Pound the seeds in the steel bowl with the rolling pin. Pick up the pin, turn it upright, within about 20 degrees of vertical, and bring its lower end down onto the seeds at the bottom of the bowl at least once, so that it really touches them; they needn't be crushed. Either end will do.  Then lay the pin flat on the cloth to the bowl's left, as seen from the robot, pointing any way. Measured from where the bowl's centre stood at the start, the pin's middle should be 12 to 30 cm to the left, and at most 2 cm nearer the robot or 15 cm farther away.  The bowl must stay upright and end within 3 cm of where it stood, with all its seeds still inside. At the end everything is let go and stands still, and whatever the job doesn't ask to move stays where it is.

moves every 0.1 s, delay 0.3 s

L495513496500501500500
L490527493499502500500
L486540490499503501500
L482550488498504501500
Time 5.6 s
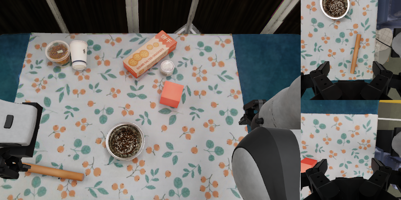C569 R558632274501600498502498400085e558545158 L432633272502600496499496400085e432546156

L479554487498505501500
L481542490498504501500
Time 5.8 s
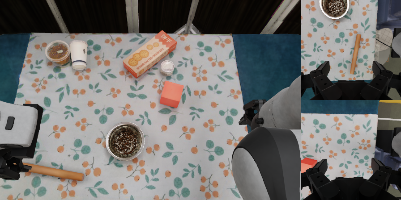C569 R558632274501600498502498400085e558545158 L432636271502600496499496400085e431546156

L480542492498504502500
L480543493498505502500
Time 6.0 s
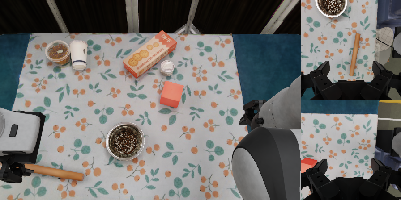C569 R558632274501600498502498400085e558545158 L431640270502600496498496400085e431546156

L479549493498505502500
L482542493497504502500
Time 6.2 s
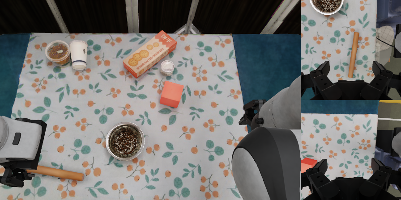C569 R558632274501600498502498400085e558545158 L430647268503600495496495400085e431545157

L482544492497504502500
L482546493497505502500
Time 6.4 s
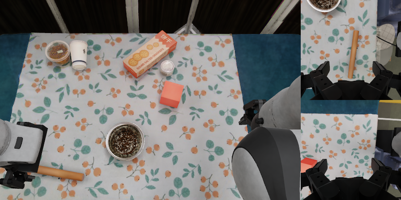C569 R558632274501600498502498400085e558545158 L428653267502600495494495400085e431545159

L482551493497506502500
L484542493497505502500
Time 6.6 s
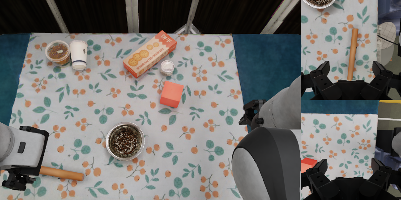C569 R558632274501600498502498400085e558545158 L426659266502600494493494400085e431543162

L485545493496505502500
L485547494496505502500
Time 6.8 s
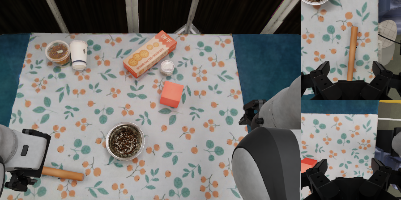C569 R558632274501600498502498400085e558545158 L425663265501600494492494401085e431542165

L485550494497506502500
L486544494496505502500
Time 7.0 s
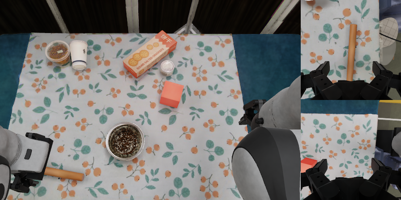C569 R558632274501600498502498400085e558545158 L424669264501600493490494401085e431541170

L487541494496504501500
L489536496497503501500
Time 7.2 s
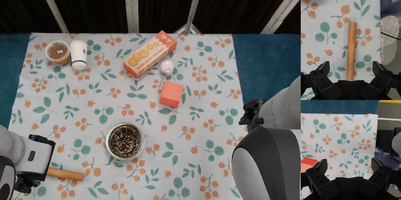C569 R558632274501600498502498400085e558545158 L423675264500600493488493401085e430539177

L489532497498503501500
L490529497498502501500
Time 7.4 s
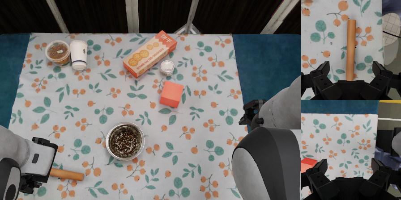C569 R558632274501600498502498400085e558545158 L422681263499600492486492401085e430538184

L490525497
L491522498
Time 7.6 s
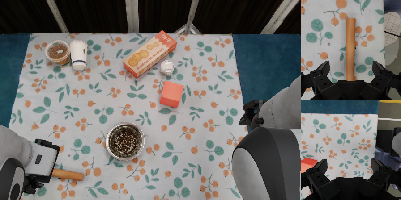C569 R558632274501600498502498400085e558545158 L422685263499600491486491401085e430538189

L491519498
L491517499
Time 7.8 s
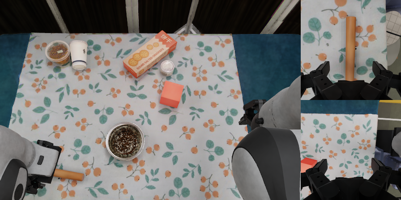C569 R558632274501600498502498400085e558545158 L421689263499600491485491402085e430538195

L491517499
L491517500
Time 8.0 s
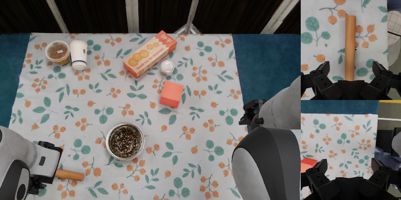C569 R558632274501600498502498400085e558545158 L421691262499600490486490402085e429538198

L491514500
L491512500
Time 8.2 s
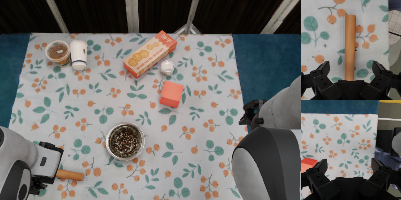C569 R558632274501600498502498400085e558545158 L421693262499600490486490402085e429538200

L491509500
L491507500
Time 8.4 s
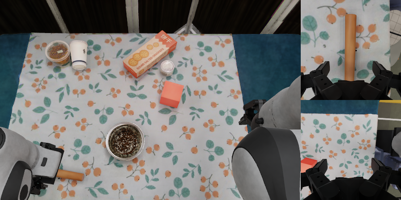C569 R558632274501600498502498400085e558545158 L421694262499600490486490402085e429538202

L491507500
L491506500
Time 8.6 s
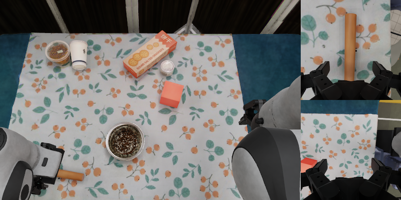C569 R558632274501600498502498400085e558545158 L421695262499599490486490402085e429538204

L492506500
L495505500
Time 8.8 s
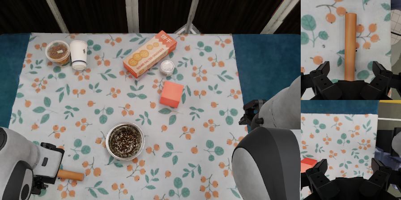C569 R558632274501600498502498400085e558545158 L421695262499599490485490402085e429539204

L498503500
hold
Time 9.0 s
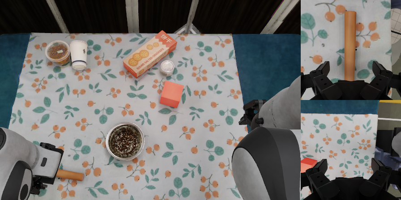C569 R558632274501600498502498400085e558545158 L420695262499599490485490402085e429539205

hold
L501499500
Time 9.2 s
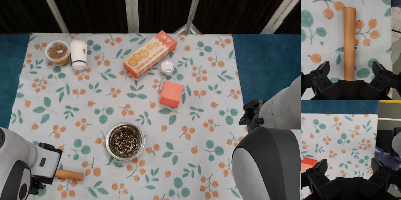C569 R558632274501600498502498400085e558545158 L419696262498599489484489402085e429539207

L501498500
L501498500
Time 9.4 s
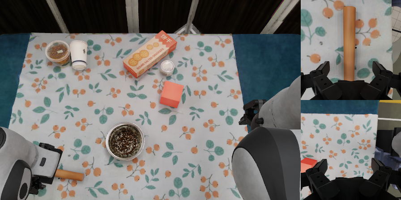C569 R558632274501600498502498400085e558545158 L419697262498599489484489402085e428539208

L501498500
L501498500
L501498500
L501498500
L501498500
L503504500
L505510501
L505516501
L505522499
L505520497
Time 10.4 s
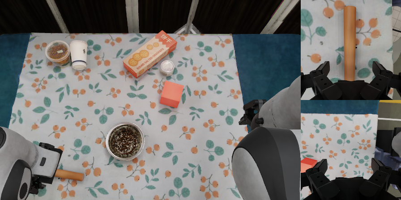C569 R558632274501600498502498400085e558545158 L418697262498599489484489402085e428539208

L505517497
L505511498
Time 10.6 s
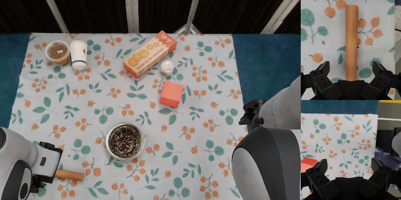C569 R558632274501600498502498400085e558545158 L418698263498600491484490402085e428540209

L504507500
L504505501499500500460
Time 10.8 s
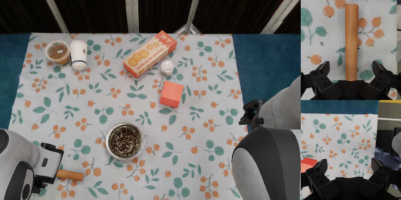C569 R558632274501600498502498400085e558545158 L419699263498600491484491402085e428540212

L504505502500500500460
L504505502500500500460
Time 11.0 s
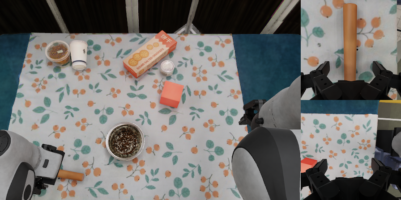C569 R558632274501600498502498400085e558545158 L419701262498599490484490402085e428541214

L503505501499500500460
L502504500499499500460
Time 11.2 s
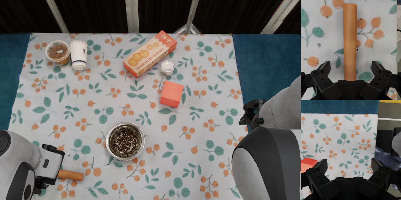C569 R558632274501600498502498400085e558545158 L419701262498599490483490402082e428541214

L501502500499499500460
L500500500500499500475
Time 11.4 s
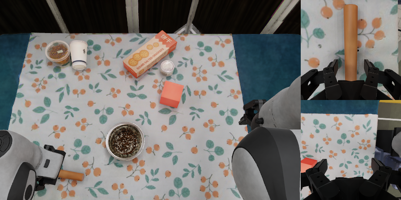C569 R558632274501600498502498400085e558545158 L419702262498599490483490402046e428541215

L501497499500499500476
L501497499500499500476
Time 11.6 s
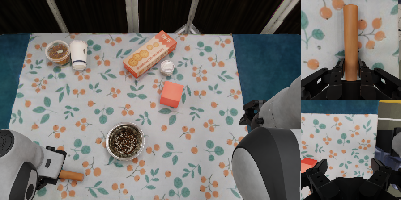C569 R558632274501600498502498400085e558545158 L420702262498599489482489402025e428541216

L501497499500499500476
L501497499
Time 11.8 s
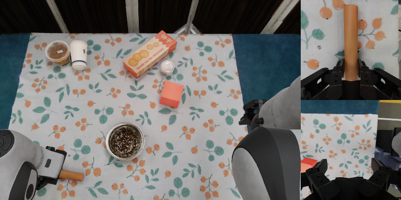C569 R558632274501600498502498400085e558545158 L420702262498599489482489402024e428541216

L501497499
L501497499
L501497499
L501486499
L501474499
L504451502500500496490
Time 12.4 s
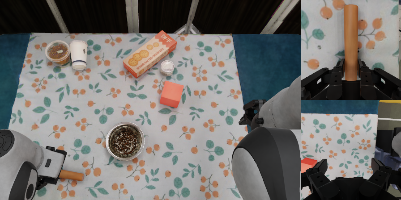C569 R558632274501600498502498400085e558545158 L420702262498599489483489402024e428541216

L507429505501499492490
L513419509502500484490
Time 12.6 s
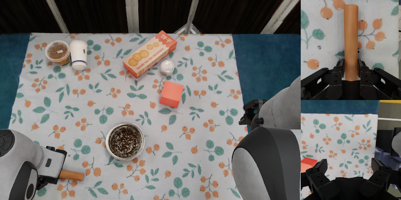C569 R558632274501600498502498400085e558545158 L420702262498599489483488402024e428541215

L518418509502500477490
L522428509503501472490
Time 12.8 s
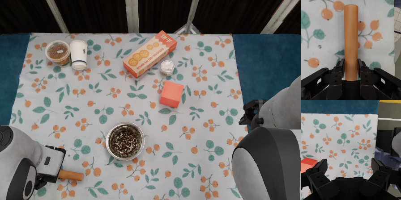C569 R558632274501600498502498400085e558545158 L420698262499599486485486402024e429540210

L524440509502501470490
L526452511501501470490
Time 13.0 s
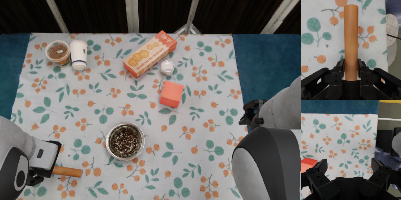C569 R558632274501600498502498400085e558545158 L422687264506599485486486402024e429538198

L528460514500501470490
L531466516500501471490
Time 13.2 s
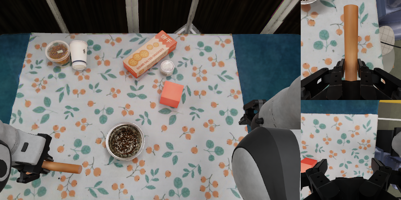C569 R558632274501600498502498400085e558545158 L425676266519597485485488402024e427538187

L532470518499501471490
L533476520499501471490
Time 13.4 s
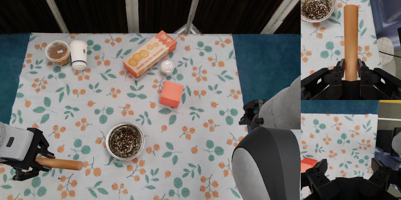C569 R558632274501600498502498400085e558545158 L430669267534593485484490402024e425538183

L533481521498501471490
L534487523498501471490
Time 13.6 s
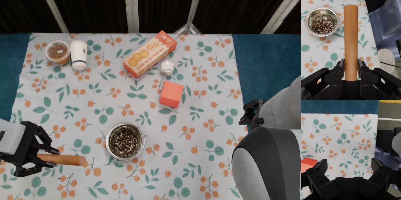C569 R558632274501600498502498400085e558545158 L435664269547587485484492402024e424538184

L534490524498501472490
L535493524499501472490
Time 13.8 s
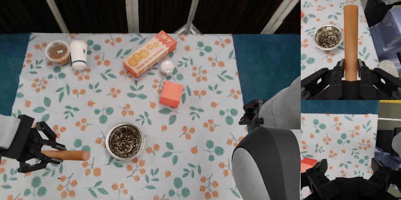C569 R558632274501600498502498400085e558545158 L442659272560578485484493402024e423538186

L536494524499501473490
L524498519500501480490
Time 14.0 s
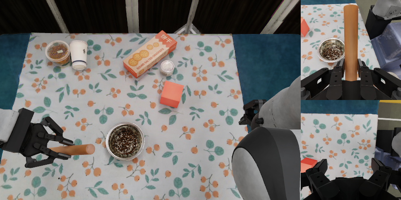C569 R558632274501600498502498400085e558545158 L448656274571568484483494402024e423538192

L525499519500501481490
L528497519501500479490
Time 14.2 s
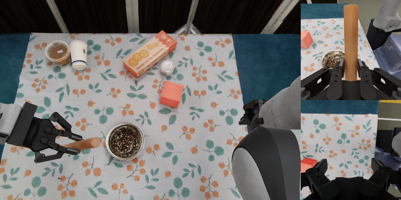C569 R558632274501600498502498400085e558545158 L455654277580557483483495402024e424538199

L523496517501499481490
L523498516501500482490
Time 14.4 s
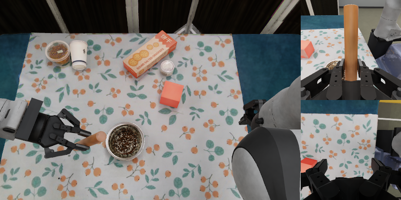C569 R558632274501600498502498400085e558545158 L460653279586548482482495402024e426539207

L522499515502500484490
L522499514502500485490
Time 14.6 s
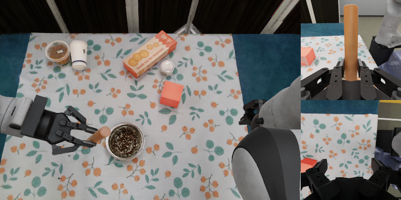C569 R558632274501600498502498400085e558545158 L464652281589541482482495402024e427540211

L520499513502499487490
L512500510502499490490
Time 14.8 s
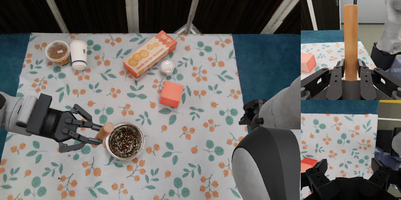C569 R558632274501600498502498400085e558545158 L469651283593531482483495402024e429542218

L509500509503499491490
L506499508503499492490
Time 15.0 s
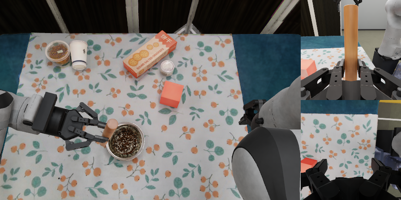C569 R558632274501600498502498400085e558545158 L474651284595524482483496402024e431543222

L506498508504499492490
L505498507503499493490
